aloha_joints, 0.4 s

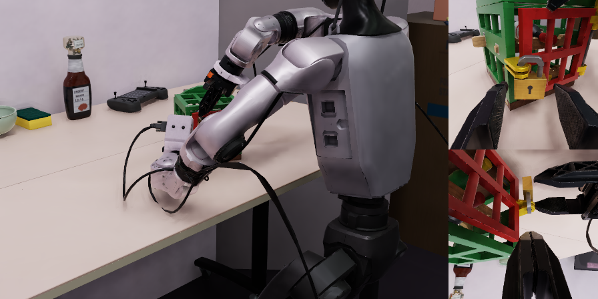R joints -106 -18 80 9 -34 -28 63, 297 100 129, 45 26 -85, -49 87 1, 0. L joints -34 51 -68 38 -80 -51 -54, 304 124 57, 50 -86 0, -86 -50 -1, 42. Camera -585 954 466, 66 -68 -32, -72 -69 0
[-0.594, 0.893, -1.194, 0.665, -1.393, -0.888, -0.941, 0.51, -1.851, -0.319, 1.399, 0.164, -0.594, -0.495, 1.102, 0.00]

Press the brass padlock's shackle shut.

[-0.521, 1.016, -1.156, 0.587, -1.461, -0.905, -1.029, 0.52, -1.910, -0.544, 1.320, -0.020, -0.453, -0.562, 1.185, 0.00]
